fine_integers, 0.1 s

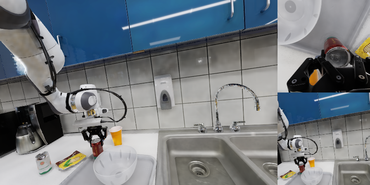R 569 97 103, -1 3 -100, -23 97 3, 58. Camera 46 -308 430, 97 22 -11, 20 -97 -14
56864,9674,10269,3636,-31096,-473,5830

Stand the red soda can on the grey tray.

56348,10194,9745,3927,-31149,-105,1810
